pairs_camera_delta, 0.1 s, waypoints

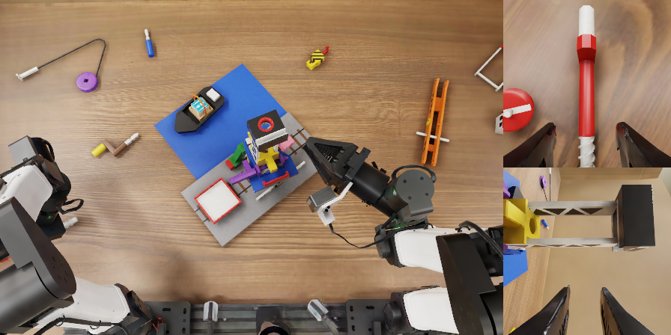R 107 -37 751, -81 -56 18, 1 -31 -95, 24. L -446 134 842, -55 54 63, -49 -83 28, 43. Camera 890, -1 -31 -95

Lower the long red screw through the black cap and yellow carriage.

R: position x=+0 y=+0 z=+0 rotation rx=-0.4 ry=+0.3 rz=+0.1 grip=-1 | L: position x=-11 y=+9 z=+9 rotation rx=+0.4 ry=-0.1 rz=+0.3 grip=-1
